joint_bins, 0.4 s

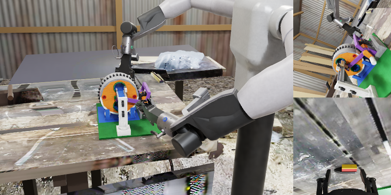R joints 100 54 -129 -66 -131 -16 -56, 504 -343 35, 13 31 -94, -92 38 0, 64. L joints -70 68 112 -85 13 -47 31, 445 173 128, 45 -89 -5, -38 -14 -91, 17. Camera 489 1137 531, -6 -93 -36, -100 6 0

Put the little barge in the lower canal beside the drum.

122 125 128 131 130 130 132 221 128 128 128 128 128 128 128 57
